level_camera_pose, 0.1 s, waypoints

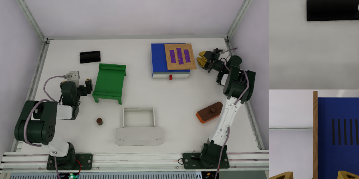R 352 880 708, -83 0 56, 0 100 0, 35. L -301 886 554, -7 41 91, 100 -2 8, 93. Camera 954, -1 87 50, 100 1 0
R588720427417500556500600500035 L425722388493541591600498508093

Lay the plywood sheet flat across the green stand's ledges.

R584720429418500557500600500034 L425721388493541591600498508093
